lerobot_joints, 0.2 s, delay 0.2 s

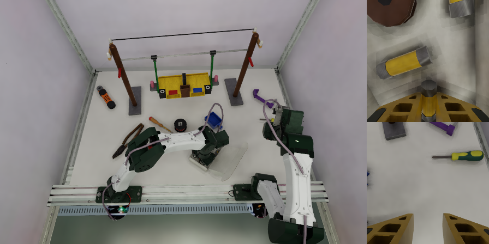R joints -10 45 55 -61 1 1, 210 -348 211, 61 -13 -78, -20 -98 1, 24. L joints -68 124 93 -59 0 -20, 151 -76 18, 1 -1 -100, -75 -67 0, 11. Camera -172 10 950, 50 0 -87, -1 -100 -1
{"right_j1.pos": -10.2, "right_j2.pos": 44.5, "right_j3.pos": 54.5, "right_j4.pos": -61.1, "right_j5.pos": 1.1, "right_j6.pos": 0.8, "right_grip.pos": 26, "left_j1.pos": -68.3, "left_j2.pos": 123.8, "left_j3.pos": 93.1, "left_j4.pos": -58.7, "left_j5.pos": -0.1, "left_j6.pos": -20.3, "left_grip.pos": 12}

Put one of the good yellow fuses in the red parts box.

{"right_j1.pos": -10.4, "right_j2.pos": 44.6, "right_j3.pos": 55.1, "right_j4.pos": -61.1, "right_j5.pos": 0.4, "right_j6.pos": 0.4, "right_grip.pos": 26, "left_j1.pos": -68.2, "left_j2.pos": 120.8, "left_j3.pos": 98.7, "left_j4.pos": -66.5, "left_j5.pos": 0.0, "left_j6.pos": -20.3, "left_grip.pos": 0}
